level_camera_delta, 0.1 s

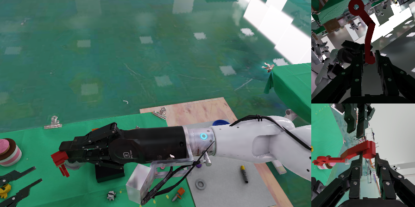R -149 367 182, -99 9 -7, -10 -96 24, 21. L -210 389 134, 74 9 67, -56 -46 69, 21. Camera 763, 6 75 65, 100 -7 0

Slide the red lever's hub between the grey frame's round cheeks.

R500500500500500500487 L500501497499500500501
